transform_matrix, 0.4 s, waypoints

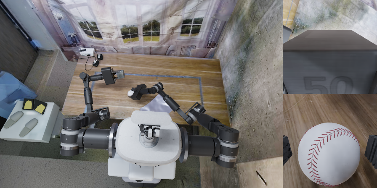R 511 152 63, 26 64 -72, 93 -38 0, 80. L 577 242 253, 11 -98 18, 43 21 88, 51. Camera -172 26 1388, 45 3 -89, 7 -100 0
right matrix: 0.276 0.925 0.262 0.511 0.666 -0.380 0.642 0.152 0.694 -0.003 -0.720 0.063; gripper: 0.080
left matrix: 0.895 0.432 0.114 0.577 0.023 0.210 -0.977 0.242 -0.446 0.877 0.178 0.253; gripper: 0.051

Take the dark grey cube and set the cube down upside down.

right matrix: 0.412 0.911 -0.012 0.571 0.490 -0.211 0.845 0.129 0.768 -0.354 -0.534 0.177
left matrix: 0.895 0.432 0.114 0.576 0.023 0.210 -0.977 0.242 -0.446 0.877 0.178 0.254; gripper: 0.040
